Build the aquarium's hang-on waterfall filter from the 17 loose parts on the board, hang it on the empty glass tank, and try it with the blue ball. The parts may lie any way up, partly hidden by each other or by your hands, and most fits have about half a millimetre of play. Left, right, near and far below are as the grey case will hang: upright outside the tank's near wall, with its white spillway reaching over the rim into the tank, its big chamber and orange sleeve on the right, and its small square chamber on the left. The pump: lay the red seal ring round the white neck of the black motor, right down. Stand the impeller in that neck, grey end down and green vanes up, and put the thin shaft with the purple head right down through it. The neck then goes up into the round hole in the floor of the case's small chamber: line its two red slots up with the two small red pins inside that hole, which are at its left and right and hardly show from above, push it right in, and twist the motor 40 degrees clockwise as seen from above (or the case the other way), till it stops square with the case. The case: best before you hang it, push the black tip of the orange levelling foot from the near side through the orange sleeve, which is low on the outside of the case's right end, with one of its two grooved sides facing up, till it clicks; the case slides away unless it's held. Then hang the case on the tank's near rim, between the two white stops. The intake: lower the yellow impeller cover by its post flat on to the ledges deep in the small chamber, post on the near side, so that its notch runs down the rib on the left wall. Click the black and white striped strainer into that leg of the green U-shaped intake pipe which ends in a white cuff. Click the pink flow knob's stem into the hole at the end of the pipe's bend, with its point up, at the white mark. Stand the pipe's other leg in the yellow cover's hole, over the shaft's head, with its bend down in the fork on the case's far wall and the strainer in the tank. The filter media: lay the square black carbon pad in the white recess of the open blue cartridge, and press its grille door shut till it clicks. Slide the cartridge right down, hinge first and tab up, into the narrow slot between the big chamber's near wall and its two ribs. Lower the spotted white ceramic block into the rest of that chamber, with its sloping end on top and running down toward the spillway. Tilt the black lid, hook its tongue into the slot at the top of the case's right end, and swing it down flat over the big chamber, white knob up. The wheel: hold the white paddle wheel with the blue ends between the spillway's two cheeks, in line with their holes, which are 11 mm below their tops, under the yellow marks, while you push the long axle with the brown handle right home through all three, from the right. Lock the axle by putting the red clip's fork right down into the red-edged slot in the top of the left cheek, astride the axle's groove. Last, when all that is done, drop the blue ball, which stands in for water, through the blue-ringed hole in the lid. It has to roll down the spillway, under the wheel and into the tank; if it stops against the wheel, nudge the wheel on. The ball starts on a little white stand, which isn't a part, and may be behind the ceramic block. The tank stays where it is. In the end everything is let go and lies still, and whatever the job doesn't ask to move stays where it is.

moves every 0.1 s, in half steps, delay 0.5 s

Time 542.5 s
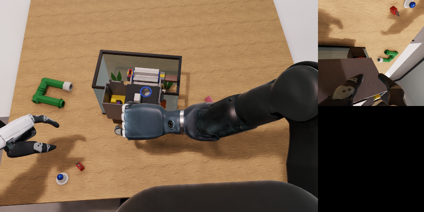C562 R477668324450576542414463465023e555594307 L438661315567574505497496600044e382597240

R452562471511484489500
R444560467513480489500
R442558466513480489500e452554495
R444554467511482489500e462558496
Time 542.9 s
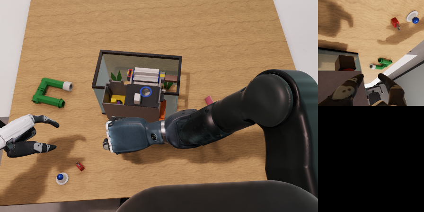C562 R468677320450574544417474451023e545600308 L438661315567574505497496600044e382597240

R465542478504492494500
R473536484504492494500
R471530484504492494500
R471526484506492496500e486536497
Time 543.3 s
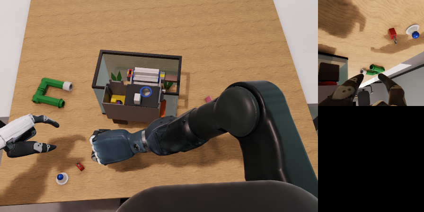C562 R459687317450573546422485439023e536608307 L438661315567574505497496600044e382597240

R475524482504492496500e496538500
R485524491500498498500
R488520495500498498500
R488516493502496498500
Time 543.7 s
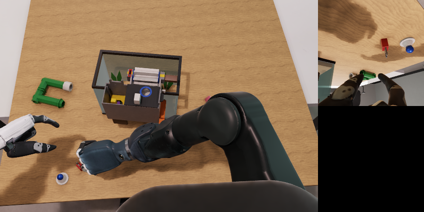C562 R451693314450573547426493433022e530615306 L438661315567574505497496600044e382597240

R488514493e502524500
R489514491502496496500e504526502
R492516496
R496512500
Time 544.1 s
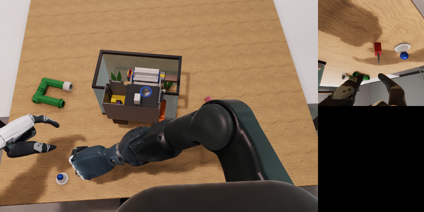C562 R447697312449572547429496429022e528620305 L438661315567574505497496600044e382597240

R498506498
hold
hold
hold
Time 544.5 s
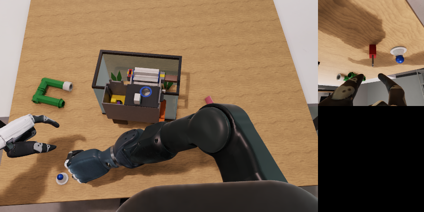C562 R444699310449572547432499427022e527623305 L438661315567574505497496600044e382597240

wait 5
R496514504
R492524506500498500500
R490528501
R492524498
R492520498
R494516498e504528498
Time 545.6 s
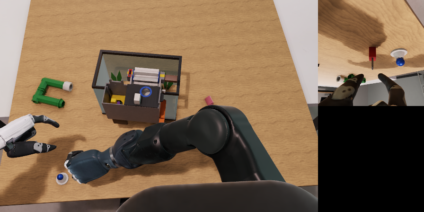C562 R444700311450572547431499427022e527625305 L438661315567574505497496600045e382597240

R494516500e506528500
R496518502
R498518504
R496512498
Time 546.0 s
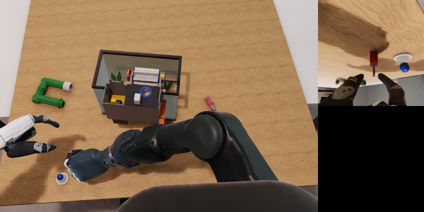C562 R442704312450572547432500427022e525629304 L438661315567574505497496600045e382597240

R498508496
R498502496
hold
hold
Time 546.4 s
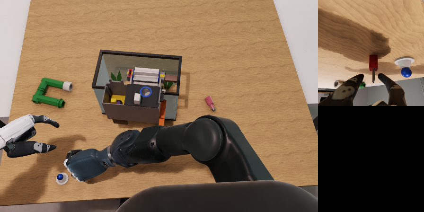C562 R441707313449572547432500427022e526633303 L438661315567574505497496600045e382597240

hold
R500500498502498500480
R500500498502498498480
hold
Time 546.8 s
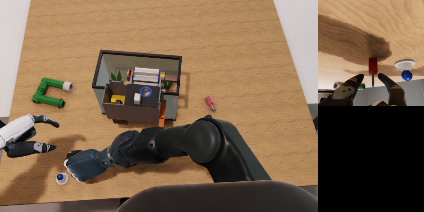C562 R441708313449572547432499427022e525635303 L438661315567574505497496600045e382597240

hold
hold
R500464500
R500426502500502500500
R499434510
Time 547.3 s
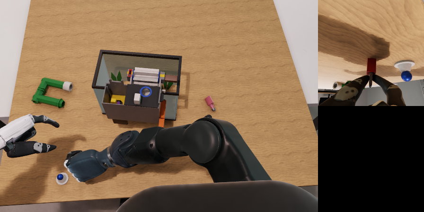C562 R441708313449572547432500427002e525634303 L438661315567574505497496600045e382597240

R503466520
R505492514
R502498506
R502498506
R502498506
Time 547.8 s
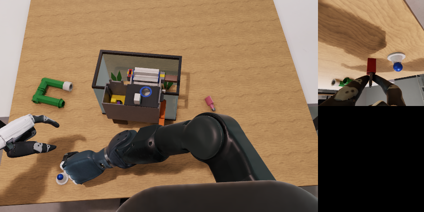C562 R440702310449573545433499426002e525629304 L438661315567574505497496600045e382597240

R502498506
R502498506
R502498504
R502498504
R502498504
R502498504
R502498504
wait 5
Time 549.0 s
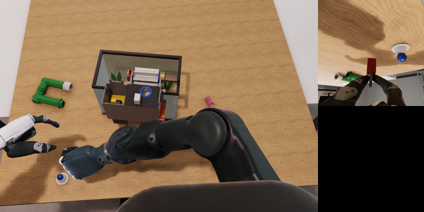C562 R441699313450572547432501427002e526626304 L438661315567574505497496600045e382597240

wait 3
R514492505487508509500 L512504499499494484500
R528484508477518519500 L524510499496490468500
R541482517473522522500 L524520495492488463500
R547486517471522520500 L522526493492486465500
R545484517471522520500 L520528493492486465500
R545484515473522520500 L525528491490486465500
R545484515473522520500e583546511 L523530491490486465496
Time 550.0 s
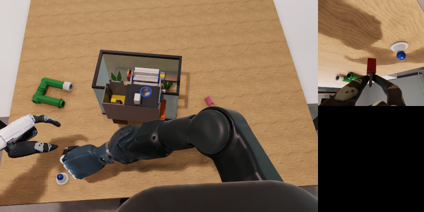C562 R442698312448573545430494429002e529627305 L440660316572569507495496600045e382598241

R545484513471522520500e586554505 L525530489490488465500e493556516
R549492515471524520500 L525530491490486463500e491566511
R551496513471524520500 L521530491490484461500
R547490513471524520500 L523538487486486463500
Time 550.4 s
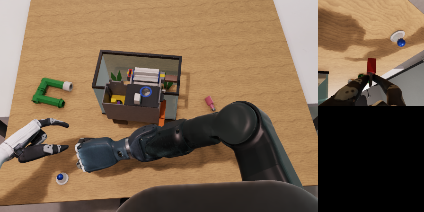C562 R449694314444573539423471443002e542631309 L445662316586549513485500599045e381602245

R545486513471522520500 L523534489488486463500
R543486511471522520500e571562478 L523534489488486463500
R543486511473522522500e572568472 L521540487486484461500
R548498507471522520500 L523538487488484461494e506618464
